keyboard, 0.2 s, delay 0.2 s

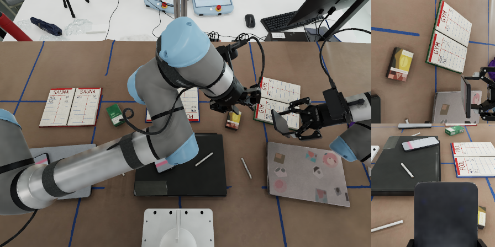R 359 537 197, -70 72 0, -1 -1 100, 76. L 181 425 206, 64 77 -1, 77 -64 -1, 44. Camera 691, 1 94 35, 100 -1 0

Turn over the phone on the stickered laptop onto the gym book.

R> x40 L> d26 f20 l1
